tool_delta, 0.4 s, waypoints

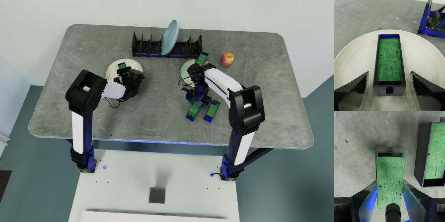R 160 859 480, 1 100 -5, 85 -3 -52, 35. L -200 885 671, -32 51 80, 93 1 36, 63. Camera 920, 2 89 46, 100 -2 0

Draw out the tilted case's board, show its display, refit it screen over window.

R500502501499500500465 L500501500500500500497
